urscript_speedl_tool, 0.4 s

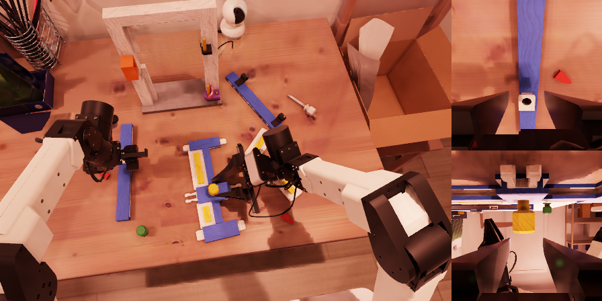R -15 684 205, -92 34 -20, 21 -2 -98, 39. L -266 698 265, -1 99 15, -99 0 -11, 48. Camera 752, 0 91 40, 100 0 0

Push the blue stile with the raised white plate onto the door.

speedl(in_tool([0.000, 0.000, 0.000, 0.00, 0.00, 0.00]), a=5) # right
rq_move(145) # right
speedl(in_tool([-0.001, 0.010, 0.015, -0.03, -0.02, 0.00]), a=5) # left
rq_move(115) # left
